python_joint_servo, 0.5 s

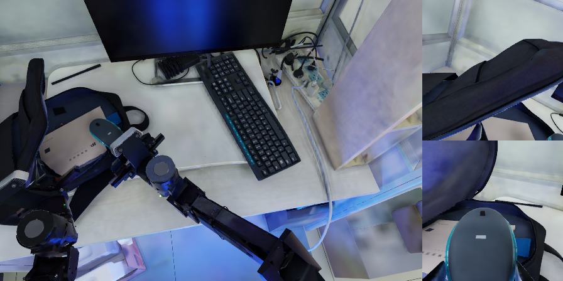R joints 42 146 115 29 1 0, 558 159 189, 77 63 -6, 63 -78 -2, 53. L joints -7 100 52 49 -26 -22, 509 317 243, 94 33 -3, 31 -87 39, 0. Camera 226 -8 807, 43 -9 -90, -19 -98 1
right.servo_j([0.724, 2.550, 2.006, 0.510, 0.015, 0.008])
right.gripper.move(0.053)
left.servo_j([-0.129, 1.738, 0.905, 0.857, -0.453, -0.392])
left.gripper.move(0.000)

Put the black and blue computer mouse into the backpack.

right.servo_j([0.757, 2.824, 2.510, 0.267, -0.006, -0.003])
right.gripper.move(0.040)
